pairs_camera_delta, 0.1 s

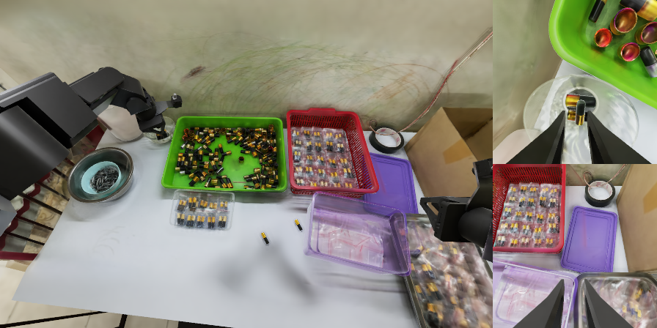R 367 77 435, 3 -20 98, 100 3 -2, 20. L -282 -115 713, 5 37 93, 41 84 -35, 23. Base. Camera 593, 0 -50 -86

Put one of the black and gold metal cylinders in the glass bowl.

R: position x=+0 y=+0 z=+0 rotation rx=-0.1 ry=+0.0 rz=+0.1 grip=+1 | L: position x=-3 y=+0 z=-3 rotation rx=-0.5 ry=-1.4 rz=+1.2 grip=+1 | base forward=+0 left=+0 turn_left=+0.0
